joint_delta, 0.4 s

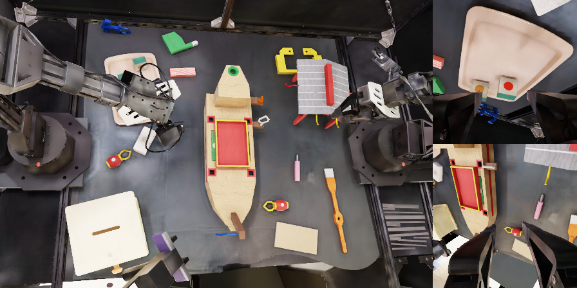R joints -11 -45 44 4 58 80, 28 -225 228, 5 53 -85, -1 -85 -53, 32. L joints 2 -1 42 36 69 39, 138 244 86, 53 23 -81, -54 84 -11, 51. Camera -255 197 861, 31 -18 -93, -4 -98 18

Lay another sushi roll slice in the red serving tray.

R500500500500500500501 L493494549537491536501
